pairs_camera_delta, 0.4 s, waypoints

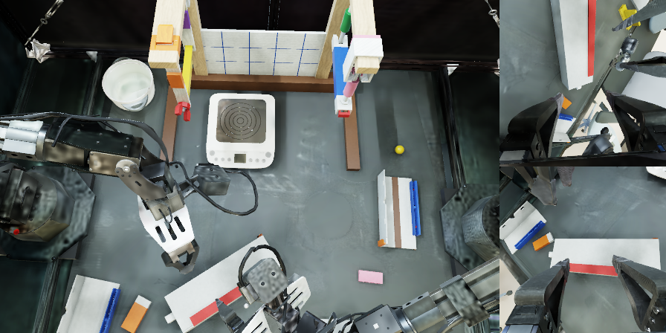R -27 212 660, -63 -19 75, 73 -50 48, 56. L -117 147 650, 21 72 66, 48 52 -71, 59. Camera 836, 0 -36 -93

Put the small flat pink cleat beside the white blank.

R: position x=-28 y=+5 z=-57 rotation rx=-14.7 ry=-22.0 rz=+2.0 grip=+5 | L: position x=-57 y=-46 z=-52 rotation rx=+19.5 ry=+9.5 rz=+17.5 grip=+2
